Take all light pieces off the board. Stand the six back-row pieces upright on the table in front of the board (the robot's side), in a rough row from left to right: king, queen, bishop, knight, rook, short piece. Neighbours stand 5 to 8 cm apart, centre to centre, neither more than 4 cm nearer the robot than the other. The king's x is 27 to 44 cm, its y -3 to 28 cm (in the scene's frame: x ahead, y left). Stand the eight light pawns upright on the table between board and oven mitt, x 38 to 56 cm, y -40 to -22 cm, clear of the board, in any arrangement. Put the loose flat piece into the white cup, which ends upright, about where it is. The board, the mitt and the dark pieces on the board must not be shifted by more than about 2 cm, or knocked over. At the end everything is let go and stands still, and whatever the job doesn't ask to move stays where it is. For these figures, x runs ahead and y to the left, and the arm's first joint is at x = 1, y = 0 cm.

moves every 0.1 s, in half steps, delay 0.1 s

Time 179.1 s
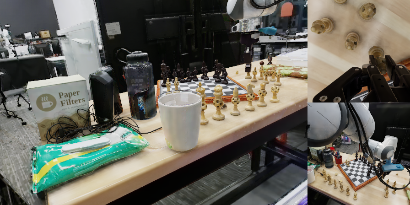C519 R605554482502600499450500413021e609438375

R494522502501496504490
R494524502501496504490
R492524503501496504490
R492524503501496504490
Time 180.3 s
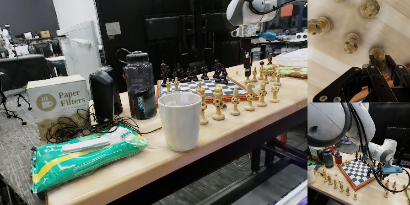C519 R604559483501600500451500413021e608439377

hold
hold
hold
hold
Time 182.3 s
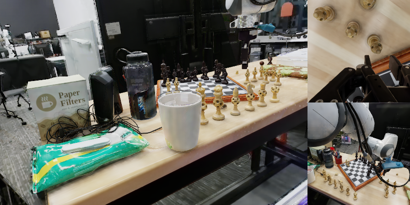C519 R600547484498600502453501412035e609436372

R410424447496500495500
R414450449495500494500
R447472460494502492500
R449482458494502492500
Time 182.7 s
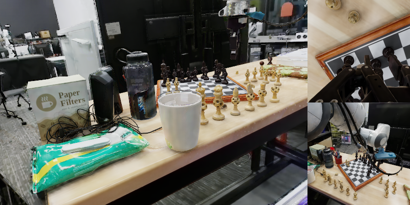C519 R585536479496600502455500411035e609434365

R446486458494502492500
R432486453495502494500
R449484458497502492500
R446486455497502492500
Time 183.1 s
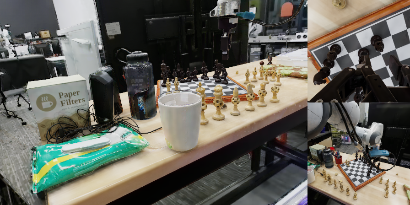C519 R574536475497600501456500410035e608434365

R444488455497504492500
R434490449497502492500
R452490456497502492500
R449492456497502492500
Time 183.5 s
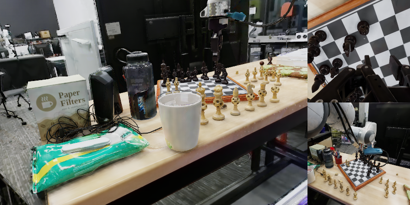C519 R563536471496600501457499410035e606434364

R446494455497504492500
R435494454497502492500
R451494462497502492500
R447496462498502491500
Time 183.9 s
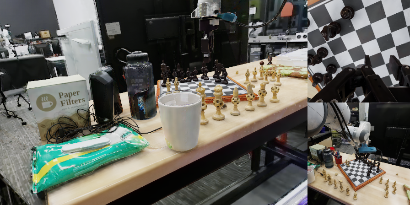C519 R552536466496600501458499409035e605434363

R444496465498504491500
R432498463498502491500
R447498472498502491500
R442498476498502491500
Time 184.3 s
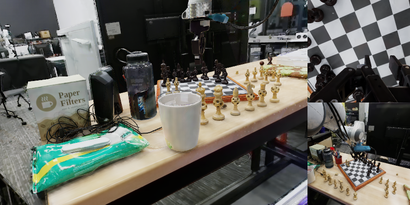C519 R542536460496600500459498409035e603434362

R437500480500502493500
R428500477500502493500
R422502476501502492500
R429502478501504492500
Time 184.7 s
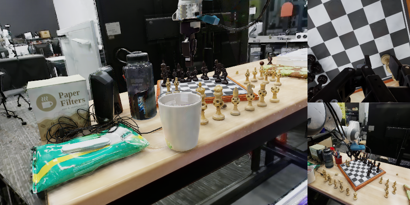C519 R532537456496600500460498408035e600434363

R441502484501504492500
R454502492501504492500
R473500500501504492500
R484506505501504492500
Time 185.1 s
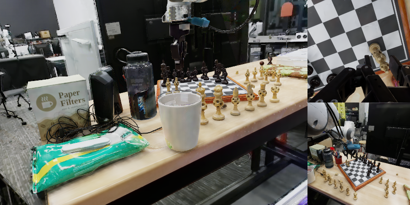C519 R521538452496600500461498408035e597436364

R491510504501504492500
R491512504501504492500
R490514503501504492500
R488514504502504493500
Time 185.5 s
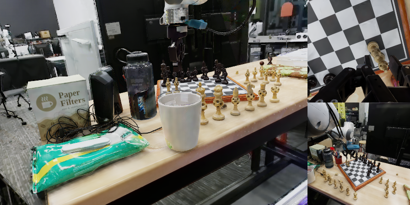C519 R520540451497600498461497408035e596436365

R488512504502504493500
R486512505504504495500
R489508506504504495500
R492502506504504495500
